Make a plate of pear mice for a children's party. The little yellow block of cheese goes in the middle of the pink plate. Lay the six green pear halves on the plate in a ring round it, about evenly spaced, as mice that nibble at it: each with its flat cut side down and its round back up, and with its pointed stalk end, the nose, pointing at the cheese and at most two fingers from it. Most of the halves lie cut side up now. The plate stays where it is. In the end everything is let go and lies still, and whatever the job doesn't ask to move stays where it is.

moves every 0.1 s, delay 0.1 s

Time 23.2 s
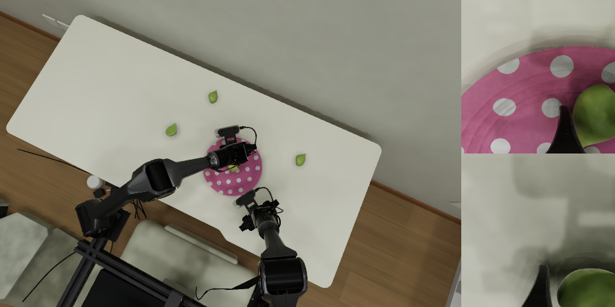C580 R522776242500600498582501557060 L498771302496597524598499520045

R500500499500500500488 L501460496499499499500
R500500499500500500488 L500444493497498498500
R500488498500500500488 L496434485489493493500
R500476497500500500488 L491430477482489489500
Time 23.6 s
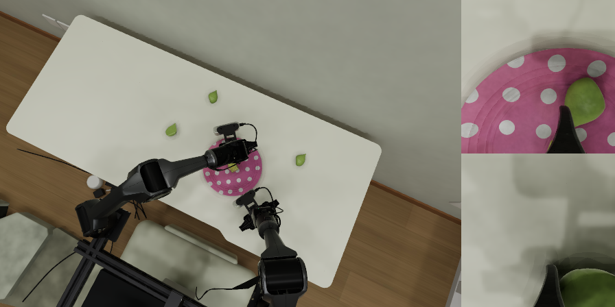C580 R522776242500600499582501557055 L498757301498598521597497524045

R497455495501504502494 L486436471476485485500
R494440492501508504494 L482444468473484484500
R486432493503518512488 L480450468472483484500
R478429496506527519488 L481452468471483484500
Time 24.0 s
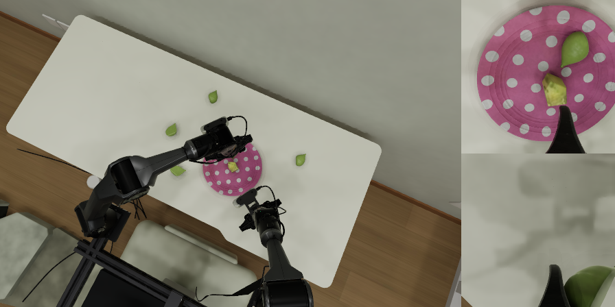C580 R519756243494600506587503549044 L493735292517598493587488547045

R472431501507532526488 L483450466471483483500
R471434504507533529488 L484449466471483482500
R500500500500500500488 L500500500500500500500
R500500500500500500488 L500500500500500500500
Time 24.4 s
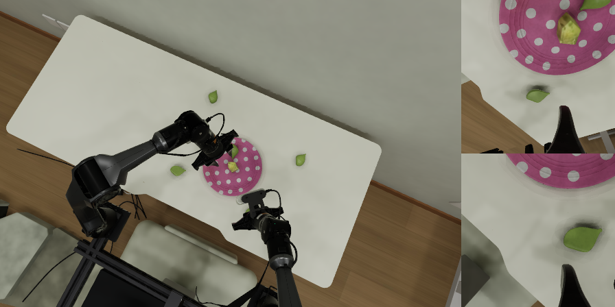C580 R514743243479597514594516529026 L489725286531593478578488561045

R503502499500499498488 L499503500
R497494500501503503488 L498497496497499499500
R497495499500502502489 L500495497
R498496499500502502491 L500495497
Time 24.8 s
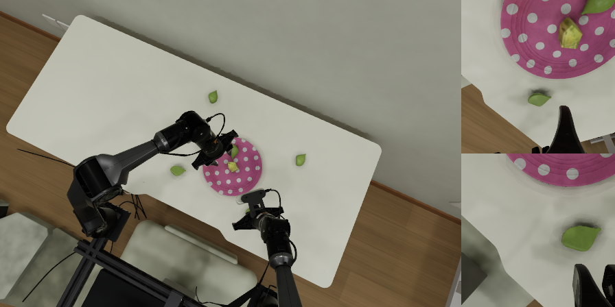C580 R515743244480597514594515531010 L489726286529593478579490561045

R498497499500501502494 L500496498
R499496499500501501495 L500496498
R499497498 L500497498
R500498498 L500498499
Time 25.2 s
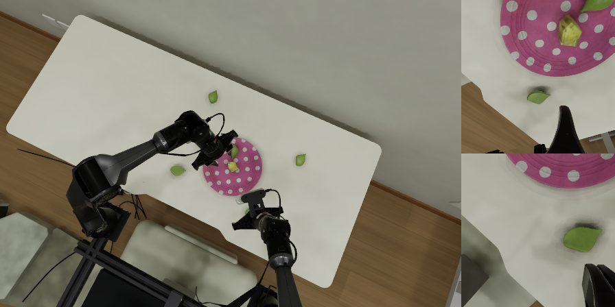C580 R514742244479597515594516530000 L489725286530593478578489561045

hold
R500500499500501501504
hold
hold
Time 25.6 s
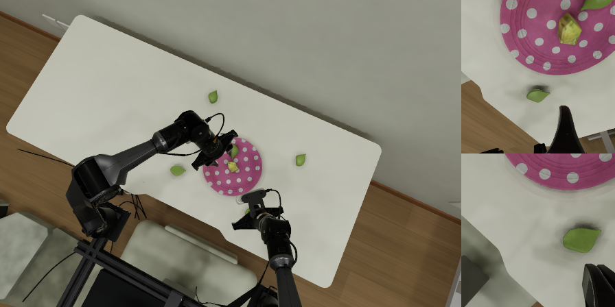C580 R514742244479596516594516529000 L489725286531593478578489561045

hold
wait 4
R502513500497494495540
R504525500495488490540
R507539500492481486540
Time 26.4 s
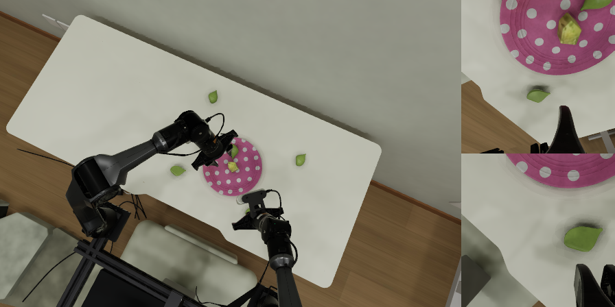C580 R515747242482598509593514534039 L489725286531593478578489561045

R508546502492476483540
R507541505494478485534
R506533507497481488517
R503519507499489493505
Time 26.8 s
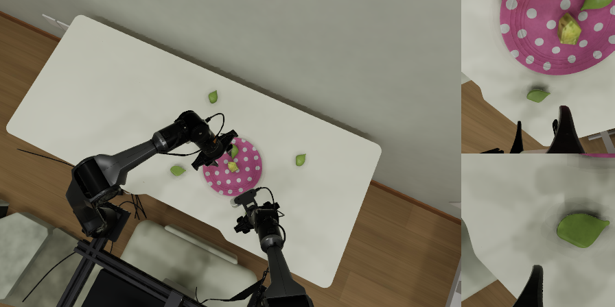C580 R517759241495600498585505552079 L489725286531593478578489561045

R501509508501494497500
R499503507502497499500
R499502507502498499500
R499502506
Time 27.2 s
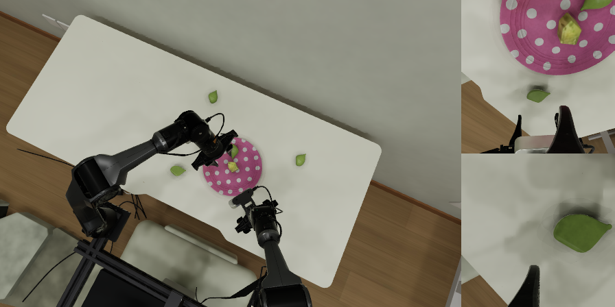C580 R518760241497600497583504555079 L489725286531593478578489561045

R499502506
R499502505
R499501503
hold
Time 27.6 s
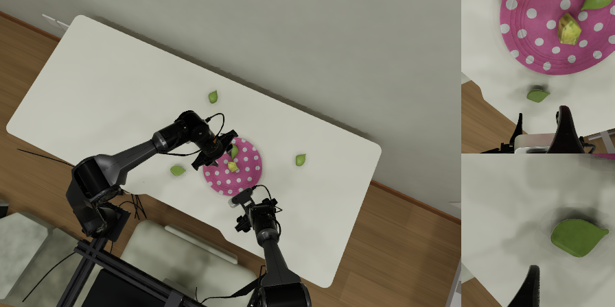C580 R517761243498600499582503557079 L489725286531593478578489561045

hold
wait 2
R495513505500499500500
R491527509500498500500
R491532508
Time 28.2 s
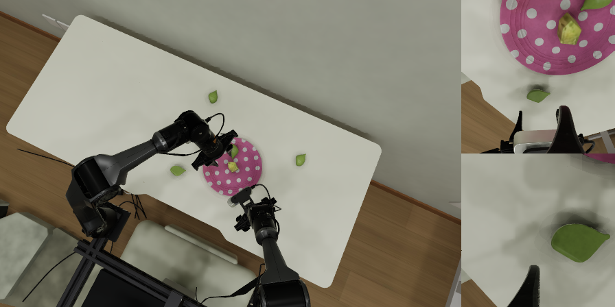C580 R516766244498600498581503558079 L489725286531593478578489561045

R495531505
R498523503
R500517502
R500509501
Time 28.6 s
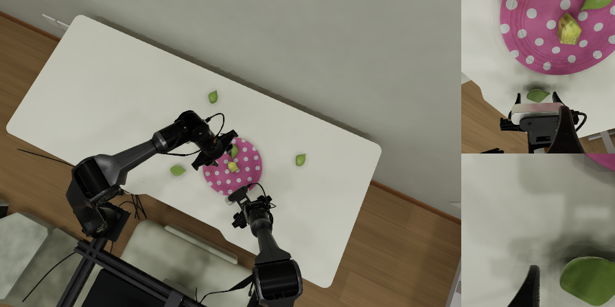C580 R515774245498600498581502559079 L489725286531593478578489561045

R500504500
hold
hold
hold
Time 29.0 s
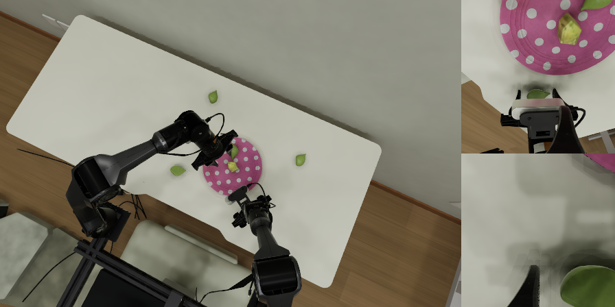C580 R515775245498600499581502559079 L489725286531593478578489561045

hold
R502503499499498499500
R504506499499497498500
R503505500499497498500
R502502501
R500500502
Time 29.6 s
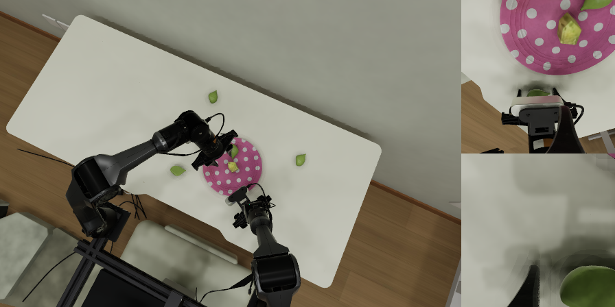C580 R516776245500600498579501561079 L489725286531593478578489561045

hold
hold
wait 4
R500500499500500500494 L499496497497497499515
R500499500500500500494 L497493494495495498515
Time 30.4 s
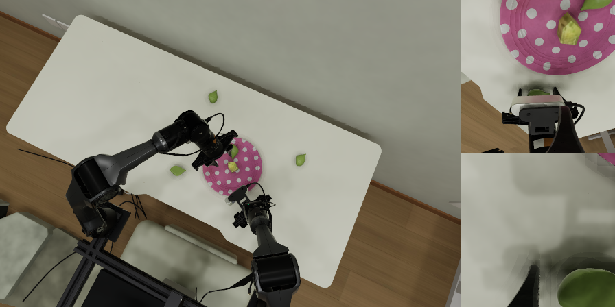C580 R516776245500600498579501561076 L489725285532592477578489562056

R500500499500500500488 L495487491491492496507
R500500500500500500488 L493484488488489496500
R500500500500500500488 L491480484484486495500
R500500500500500500488 L490477481481484494500
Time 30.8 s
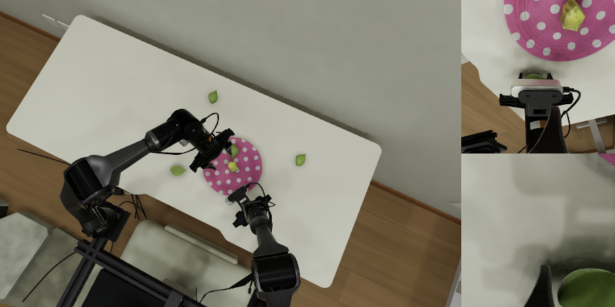C580 R515776245500600498579501561061 L487719283539588472570492570059

R500500500500500500488 L489475479479483493500
R500500499500500500488 L489473478477483493500
R501487498500500500488 L489472478477482493500
R501474497500500500488 L489472477476483493500
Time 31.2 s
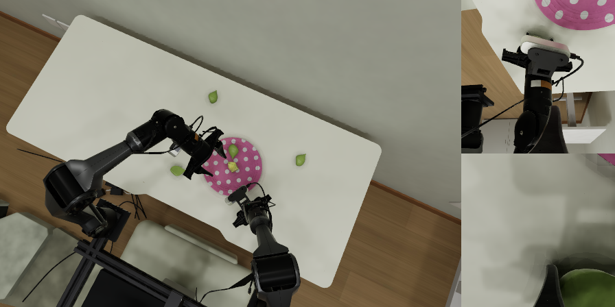C580 R515774246500600499579501561055 L484709276555574461552506585059

R497452495501507503494 L488472477476483493500
R494436492501513507494 L488472477475483492500
R487431493501525515494 L488471477475484492500
R481432495502534523504 L489471478475485492500
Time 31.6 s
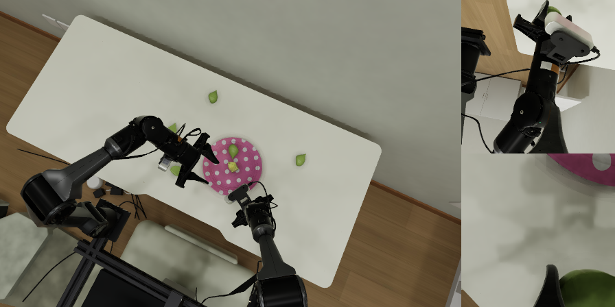C580 R513755246491600504587506548055 L480699269569558457536524590059

R478437500501539528500 L490470479475486492500
R475440504501540531500 L489471478475486492500
R474442505500538533500 L489472479476488492500
R474442506500536534500 L489474480477489492500
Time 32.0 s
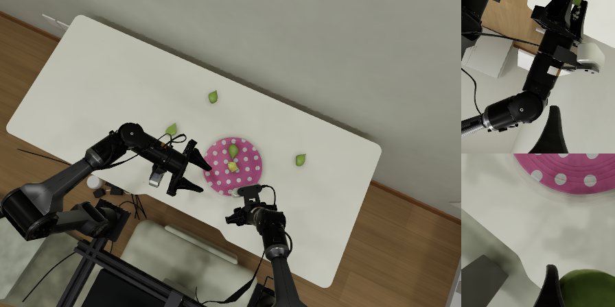C580 R507738246467593514594531512056 L477690264580542457526540588059

R475441506499533536500 L491477482479491493500
R475441505497531537500 L492479483481493493500
R474441503496528539500 L493482486484495494500
R474441503495525540500 L493485488486496495500
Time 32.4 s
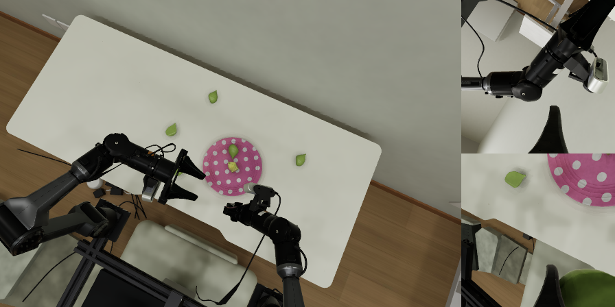C580 R497718249439573532569569476056 L474681259588526460521555581059

R474440503495522541500 L494488490488497496500
R474438504495519542500 L495491491489498497500
R475438504495515542500 L497495493492499498500
R477439504495512542500 L498498495495500499500
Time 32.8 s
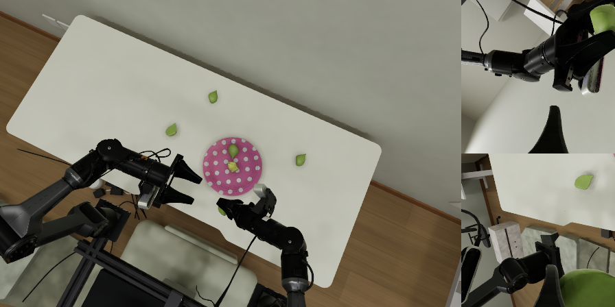C580 R489702251423547543531587461056 L473678257590519461521560577059

R481445503495508537500 L498500496496501500500
R484451502496506533500 L498501496497501500500
R487461500497503525500 L499501496497501500500
R489469499498501520500 L499501496497501500500
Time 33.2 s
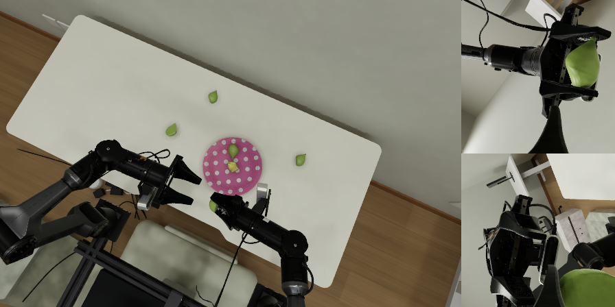C580 R483687253415519550493588454056 L473678257590518461521561577059

R493479497500500513500 L499501497
R495486496501499508500 L499501498
R497492496501499504500
R498493496501499503500
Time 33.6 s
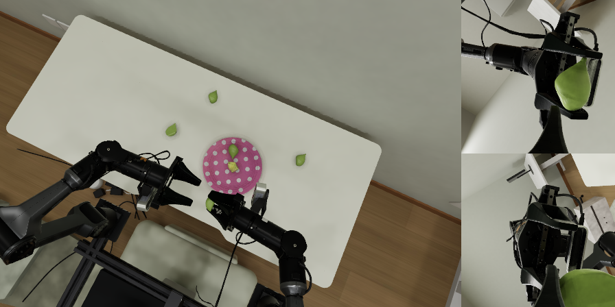C580 R482684253415514550487587453056 L473678256590518460521562575059

R498494496501499503500
R498494496501499503500
R499494497
R499496498
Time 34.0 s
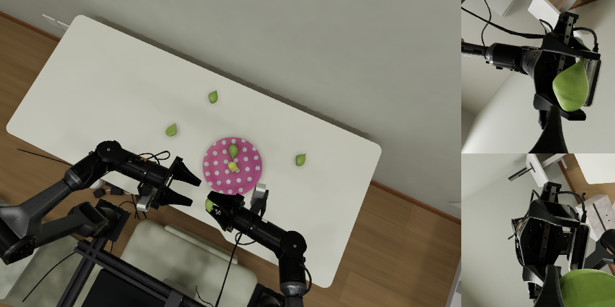C580 R481683253414512550485587453056 L473678256590518460521562575059

R500498499
hold
hold
hold
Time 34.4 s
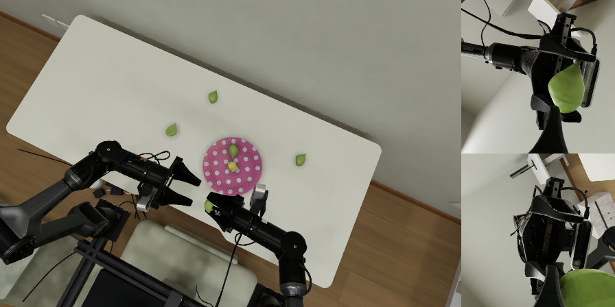C580 R481683252414511549485587453056 L473678256590517460522562575059

hold
L509498490496503499500
L518497481492506498500
L523498480493506498500
L526502486495504499500
L522503493
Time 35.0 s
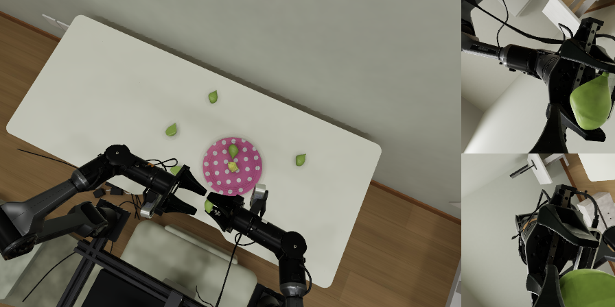C580 R481683252414511549485587454056 L478677249587512452528567568059

L519503496
L513502499
L508502502
L506502503
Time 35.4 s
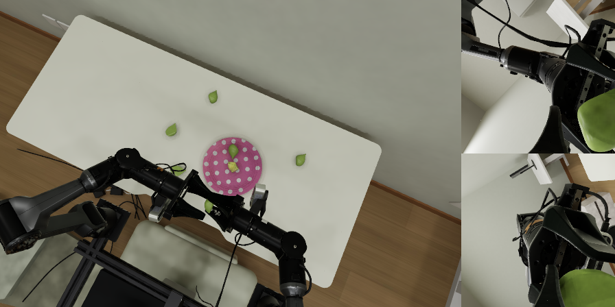C580 R481683252414511549485587454056 L481678247587512452528568568059

L505502503
L505502503
L505502503
L504502502
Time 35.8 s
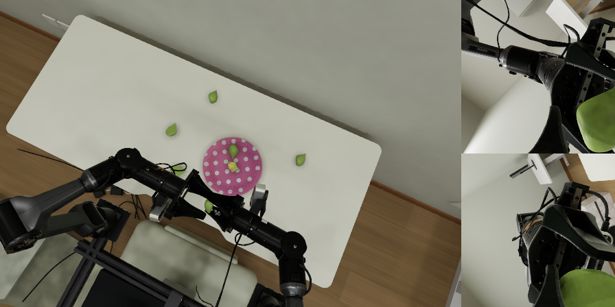C580 R481683252414511549485587454056 L482678248587512452528568568059

L502501501
hold
hold
hold
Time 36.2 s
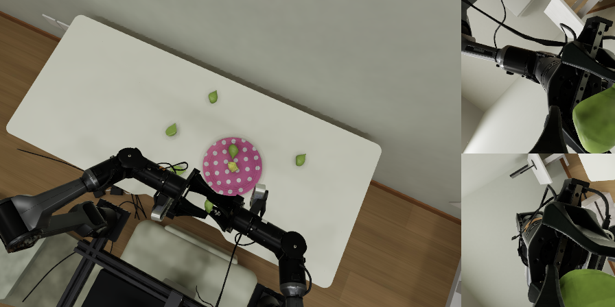C580 R481683252414511549485587454056 L482678248587512453528567569059

L500500500500500500494
L500500500500500500494
L500500500500500500488
L500500500500500500488
L500500500500500500488
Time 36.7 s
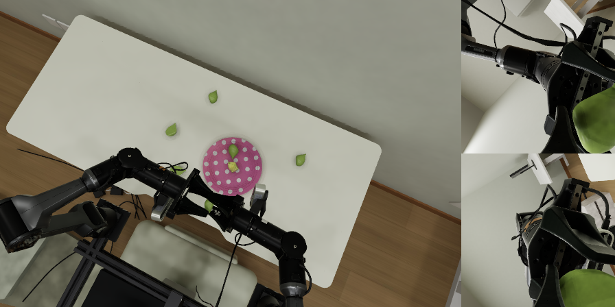C580 R481683252414511549485587454056 L482678248587512453528567569042

L500500500500500500488
L500500500500500500488
L500500500500500500488
L500500500500500500488
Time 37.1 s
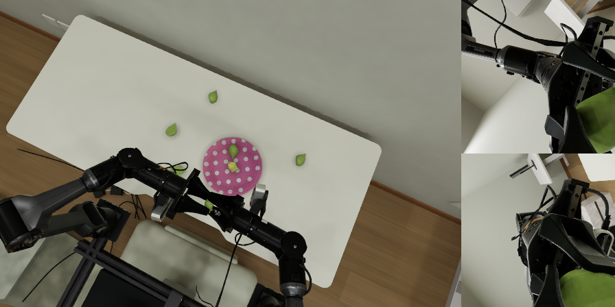C580 R481683252414511549485587454056 L482678248587512453528567569035

L500500500500500500488
L500500500500500500494
R500499500500500500527 L500500500500500500494
R500499500500500500527 L500500500500500500494
